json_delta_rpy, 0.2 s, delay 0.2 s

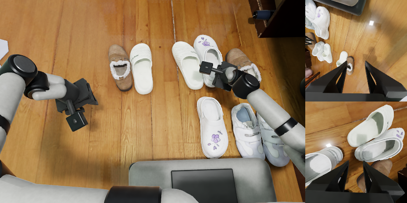R 517 -125 126, 34 16 -93, 90 -36 27, 37. L 357 348 294, 0 -33 -94, -32 89 -31, 48. Camera 75 167 977, 39 -3 -92, -5 -100 1

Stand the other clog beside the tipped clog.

{"right": {"position": {"x": 6.0, "y": 0.0, "z": -0.9}, "rotation": {"roll": 3.1, "pitch": -1.5, "yaw": -7.8}, "grip": 0.44}, "left": {"grip": 0.54}}
